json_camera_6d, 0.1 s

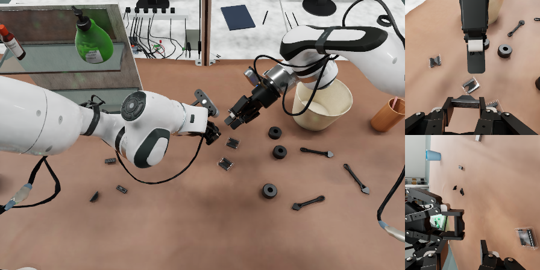R 93 -36 834, -74 64 20, 45 24 86, 48. L 38 -17 841, 55 13 83, 49 75 -44, 40. Camera 887, 1 -53 -85
{"right": {"position": [0.093, -0.036, 0.834], "rotation": [-0.504, -0.725, 0.469, 0.450, 0.243, 0.859], "gripper": 0.048}, "left": {"position": [0.038, -0.017, 0.841], "rotation": [0.677, -0.650, -0.345, 0.493, 0.749, -0.442], "gripper": 0.040}}

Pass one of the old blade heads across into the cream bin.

{"right": {"position": [0.085, -0.041, 0.833], "rotation": [-0.495, -0.737, 0.459, 0.430, 0.251, 0.867], "gripper": 0.048}, "left": {"position": [0.048, -0.013, 0.835], "rotation": [0.672, -0.654, -0.347, 0.492, 0.744, -0.452], "gripper": 0.000}}
